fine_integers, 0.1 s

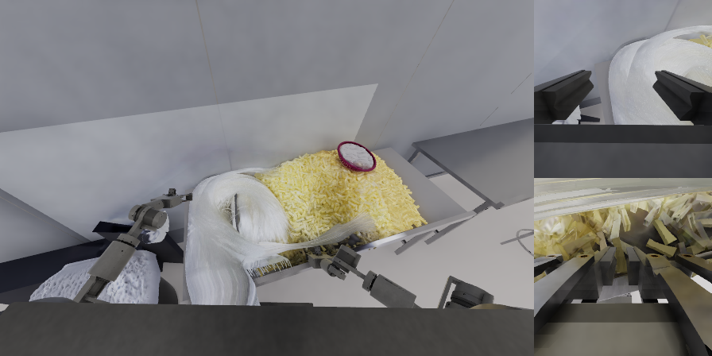R 461 -229 55, 49 2 -87, 3 -100 -1, 13. L 697 467 257, 74 -1 -68, 0 -100 1, 74. Base. Camera 109 3 1048, 67 1 -74, 1 -100 0
46101,-22879,5536,-30216,-351,-7850,1330,69728,46733,25743,28669,141,12609,7420,0,0,0

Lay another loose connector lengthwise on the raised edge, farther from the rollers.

45715,-22741,5975,-30491,1868,-7895,0,69723,46736,25741,28682,151,12594,7420,1,2,-2
